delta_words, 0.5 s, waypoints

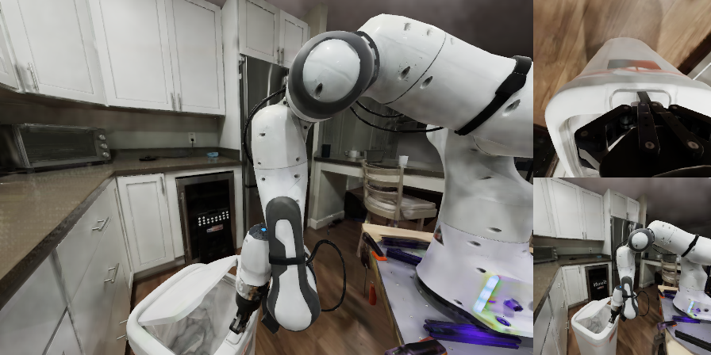R -67 549 392, -18 98 8, -42 0 -91, 0. Camera 213, 0 22 97, 100 -1 0

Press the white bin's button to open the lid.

R left 2 down 13 away 1 cw 1 open 1
